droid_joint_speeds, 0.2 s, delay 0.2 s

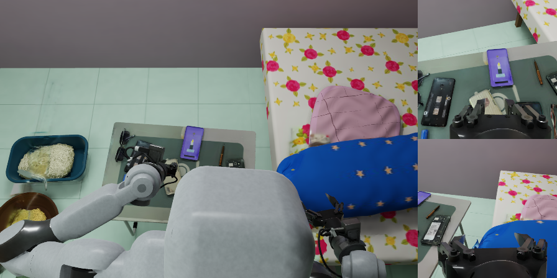R joints -125 67 70 137 29 -27 -25, 295 -329 208, 78 20 -59, 26 -96 2, 88. L joints 46 -40 12 -132 -102 41 -72, 401 145 159, 54 -12 -84, -19 -98 1, 32. Camera -39 -3 1274, 44 2 -90, 6 -100 1

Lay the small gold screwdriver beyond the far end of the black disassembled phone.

[0.00, 0.00, 0.00, 0.00, 0.00, 0.00, 0.00, 0.00, -0.33, -0.21, 0.26, 0.25, -0.25, -0.06, -0.20, 0.64]
